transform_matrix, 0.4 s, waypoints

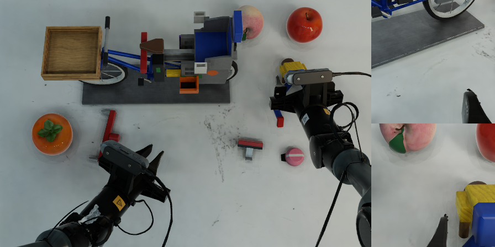R 519 -233 50, 84 10 -54, 13 -99 0, 71. L 342 60 78, 76 -45 -47, -48 -87 6, 19. Camera 96 -8 934, 34 1 -94, 2 -100 0
right matrix: 0.532 0.125 0.837 0.519 0.071 -0.992 0.104 -0.233 0.844 0.004 -0.537 0.050; gripper: 0.071
left matrix: 0.436 -0.485 0.758 0.342 -0.182 -0.873 -0.453 0.060 0.881 0.060 -0.469 0.078; gripper: 0.019

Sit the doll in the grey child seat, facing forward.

right matrix: 0.519 0.128 0.845 0.541 0.073 -0.992 0.105 -0.231 0.852 0.007 -0.524 0.045
left gripper: 0.020
